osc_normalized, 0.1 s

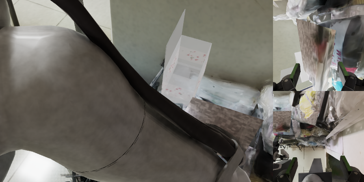R 243 -333 649, 48 0 -88, 0 -100 0, 90. L 361 -75 393, 91 -6 -42, -42 3 -91, 81. Camera -47 -52 1099, 56 24 -79, 39 -92 0

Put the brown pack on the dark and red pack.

[0.000, 0.000, 0.000, 0.000, 0.000, 0.000, -0.99, -0.040, 0.006, 0.013, 0.000, 0.000, 0.000, -0.83]
